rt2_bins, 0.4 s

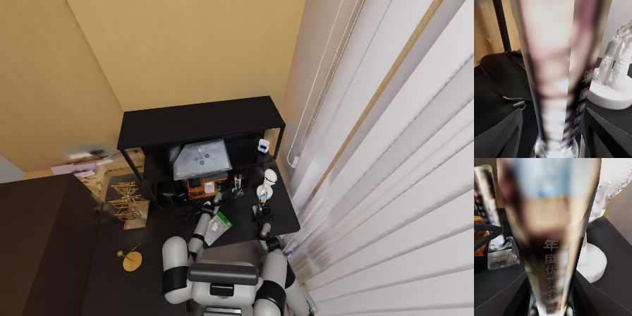R 437 -164 126, 98 17 -14, 17 -99 0, 35. L 577 -19 90, 66 -74 -15, -75 -66 -1, 55. Camera -92 -29 1199, 63 2 -78, 5 -100 2

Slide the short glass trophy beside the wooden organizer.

0 162 148 125 128 128 109 255 106 156 131 128 128 128 95
